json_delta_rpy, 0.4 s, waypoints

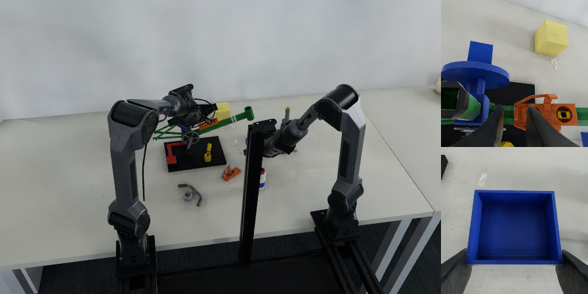R 331 -145 58, 67 8 -73, 12 -99 0, 72. L 393 78 173, 65 -19 -74, 4 -96 28, 18. Camera -688 184 1000, 74 -13 -66, -16 -99 2

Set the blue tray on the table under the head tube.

{"right": {"position": {"x": 36.7, "y": 29.2, "z": -15.5}, "rotation": {"roll": 0.3, "pitch": 1.0, "yaw": 4.2}, "grip": 0.31}, "left": {"position": {"x": -0.1, "y": -0.1, "z": -0.1}, "grip": 0.19}}
